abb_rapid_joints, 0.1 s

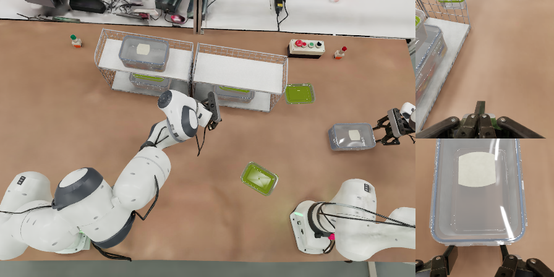R joints 76 -43 -120 -120 -30 123 -118, 382 -860 55, -2 33 -94, 100 5 0, 59. L joints 78 -52 -126 -104 -100 137 92, 420 -104 98, 10 -61 -79, -99 -15 0, 0. Camera -2 0 1176, 29 -5 -95, 1 -100 5
T_ROB_R: MoveAbsJ [75.6,-42.7,-120.1,-119.9,-29.5,122.8,-118.2], vmax, fine, tool0;
T_ROB_R: g_MoveTo 59.0;
T_ROB_L: MoveAbsJ [77.8,-52.1,-125.8,-103.6,-100.0,137.0,91.6], vmax, fine, tool0;
T_ROB_L: g_MoveTo 0.0;

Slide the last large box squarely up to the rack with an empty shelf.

T_ROB_R: MoveAbsJ [70.0,-36.8,-115.6,-131.9,-26.3,131.0,-111.4], vmax, fine, tool0;
T_ROB_R: g_MoveTo 59.3;
